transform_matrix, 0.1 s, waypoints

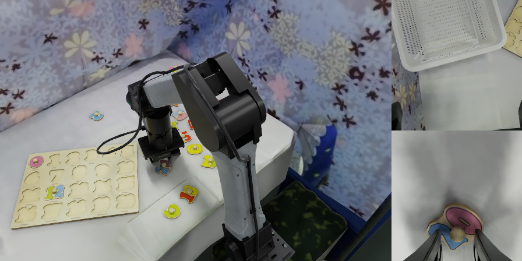R 328 -233 21, -2 1 -100, -25 -97 0, 29. L 267 275 314, 48 1 -88, 1 -100 0, 98. Camera -130 6 707, 54 -41 -74, -61 -80 0
right matrix: 0.968 -0.248 -0.018 0.328 -0.248 -0.969 0.005 -0.233 -0.019 0.000 -1.000 0.021; gripper: 0.029
left matrix: 0.875 0.007 0.484 0.267 0.004 -1.000 0.007 0.275 0.484 -0.004 -0.875 0.314; gripper: 0.098

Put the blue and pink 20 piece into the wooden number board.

right matrix: 0.966 -0.258 -0.015 0.332 -0.258 -0.966 0.006 -0.233 -0.016 -0.002 -1.000 0.037; gripper: 0.000
left matrix: 0.875 0.007 0.485 0.267 0.004 -1.000 0.007 0.275 0.485 -0.004 -0.875 0.314
